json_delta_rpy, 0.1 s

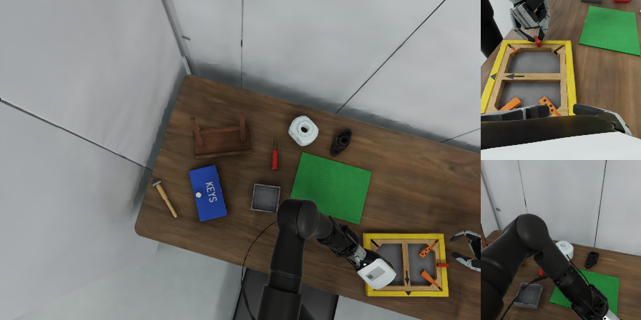R 380 -300 111, -18 74 -65, 97 25 2, 29, tips -54 127 170, -51 176 167, -38 120 98, -57 127 97, -78 130 93. L 261 -99 36, 13 -13 -98, -74 -67 -1, 10, tips 58 137 169, 55 168 162, 42 123 105, 60 125 99, 80 126 100. Camera 303 350 1218, 14 4 -99, 27 -96 0

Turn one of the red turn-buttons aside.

{"right": {"grip": 0.37}, "left": {"position": {"x": -0.1, "y": 0.6, "z": -0.1}, "rotation": {"roll": -0.1, "pitch": 0.0, "yaw": 4.0}, "grip": 0.00}}
